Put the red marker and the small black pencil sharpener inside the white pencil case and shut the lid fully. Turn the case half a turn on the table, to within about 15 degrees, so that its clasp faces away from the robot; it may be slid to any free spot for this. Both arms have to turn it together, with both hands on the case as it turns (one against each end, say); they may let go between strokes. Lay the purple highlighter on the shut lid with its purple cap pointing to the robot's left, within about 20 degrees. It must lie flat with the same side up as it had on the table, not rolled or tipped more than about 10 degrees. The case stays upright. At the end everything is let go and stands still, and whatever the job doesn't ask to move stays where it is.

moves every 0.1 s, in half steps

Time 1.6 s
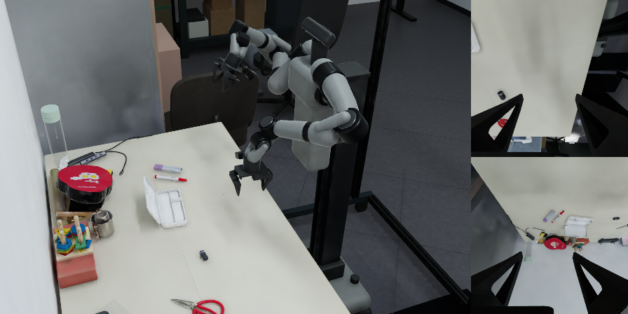C534 R482730707449583478535497407089e547725776 L511779605499600499594502533089e580692572

R483522493486496491500
R470544482472492483500
R452566479457488476500
R443572474450484474500
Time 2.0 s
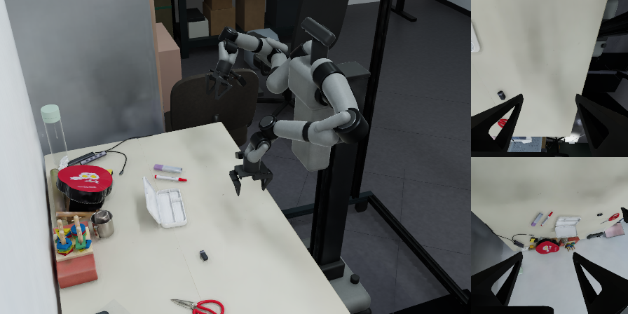C534 R475740703464582456540471413089e544727775 L511779605499600499594502533089e580692572

R437576474446484471500
R436572472446482473500e448526486
R436570470448484473500e434512484
R433564467448484473500
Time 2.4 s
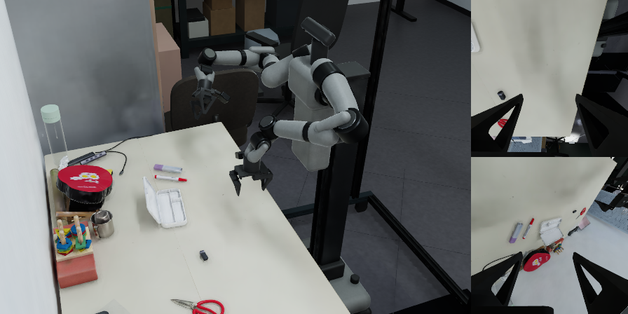C534 R464757698487567427538436434089e536731773 L511779605499600499594502533089e580692572

R429552467474492475460
R429544465497494476460
R426530462528496477466e386462429
R419530452546500474487e378470399
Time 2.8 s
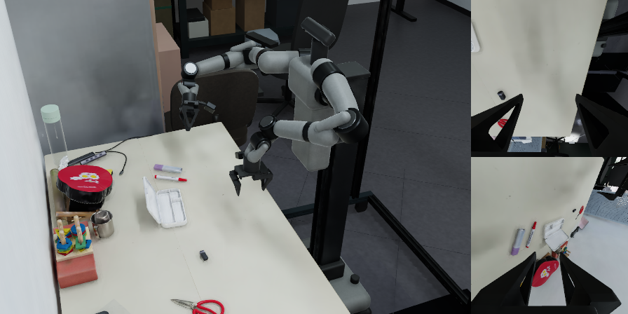C534 R451771694501567426522427435040e516721765 L511779605499600499594502533089e580692572

R429526432561496473500e370448373
R431516426566494470500e368424339
R433514425568500477500e387416326
R440520423568504483500e409426315
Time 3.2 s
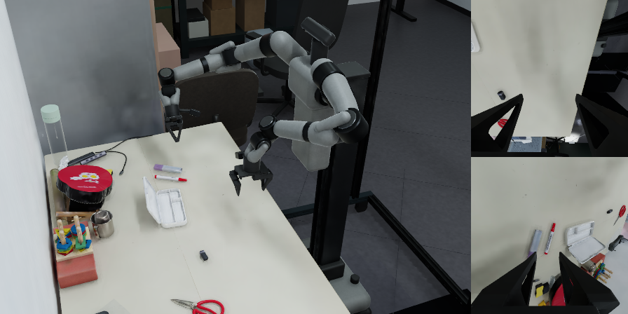C534 R441780688515588454508453412039e498713745 L511779605499600499594502533089e580692572

R457528415558514497500e452452372
R474542414548526509500
R496560434540530514500
R503564451534530517500
